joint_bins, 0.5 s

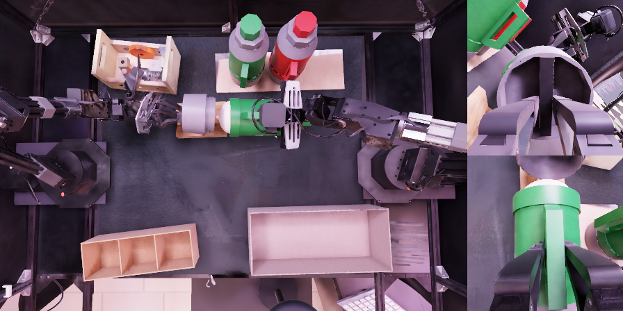R joints -20 -10 36 15 22 -37, 133 -70 163, 14 66 -74, 98 1 20, 15. L joints 52 12 61 58 -82 -62, 143 120 143, -4 -100 3, -68 5 73, 13. Camera -13 -3 857, 7 0 -100, -2 -100 0

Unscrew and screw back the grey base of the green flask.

133 118 114 122 156 145 0 114 114 136 111 131 108 0
